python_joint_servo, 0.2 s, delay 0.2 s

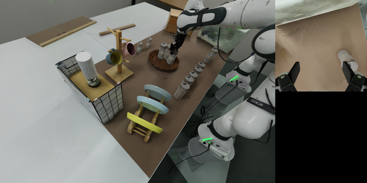R joints -12 -29 6 -133 2 104 107, 395 -408 243, 0 0 -100, -92 39 0, 87. L joints -11 15 -19 -104 5 117 -23, 555 111 113, 0 0 -100, -13 -99 0, 57. Camera 298 928 619, 32 -49 -81, -74 -66 11
right.servo_j([-0.211, -0.513, 0.109, -2.328, 0.041, 1.809, 1.862])
right.gripper.move(0.087)
left.servo_j([-0.193, 0.267, -0.339, -1.816, 0.096, 2.050, -0.400])
left.gripper.move(0.057)

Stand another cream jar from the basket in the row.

left.servo_j([-0.191, 0.241, -0.341, -1.796, 0.081, 2.003, -0.401])
left.gripper.move(0.017)
